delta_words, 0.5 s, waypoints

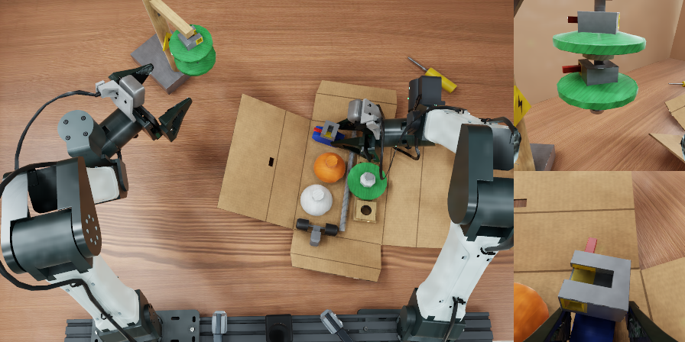R 130 856 365, -90 41 15, 17 1 98, 38. L -202 719 411, 70 0 72, 72 -1 -70, 94. Camera 890, -4 95 32, 100 5 0

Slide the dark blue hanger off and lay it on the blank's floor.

R left 7 up 67 away 11 tipnear 6 cw 2 tipleft 3 open 1 L right 0 open 1
